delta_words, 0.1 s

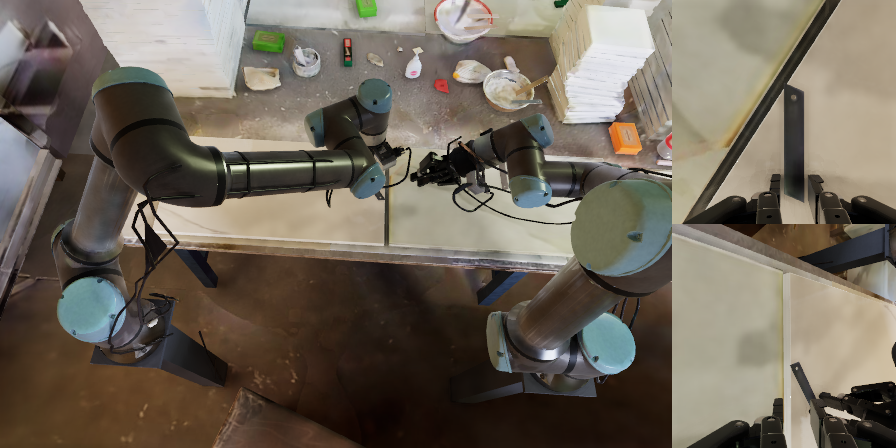R 217 972 593, -71 70 4, -70 -71 4, 26. L 88 1032 649, 0 100 0, -87 0 -49, 26. Camera 1064, 1 90 43, 100 -1 0

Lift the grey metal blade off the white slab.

R right 0 open 1 L left 1 down 5 tipaway 0 close 1
